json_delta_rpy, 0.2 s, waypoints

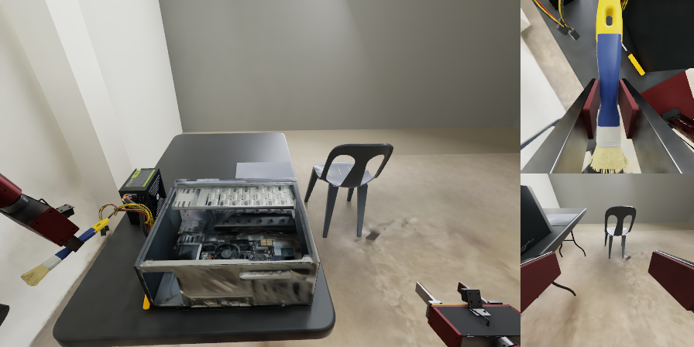R 427 -415 110, 94 1 -35, 1 -100 -1, 92. L 477 431 211, 24 -14 -96, -43 -90 3, 19. Base. Camera 87 1 643, 85 0 -53, 0 -100 0

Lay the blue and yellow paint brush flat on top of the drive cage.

{"right": {"position": {"x": -0.4, "y": -0.4, "z": -0.5}, "rotation": {"roll": -0.1, "pitch": 0.1, "yaw": 0.0}}, "left": {"position": {"x": -2.3, "y": 2.6, "z": 32.7}, "rotation": {"roll": 0.9, "pitch": -0.5, "yaw": 0.0}, "grip": 0.00}}
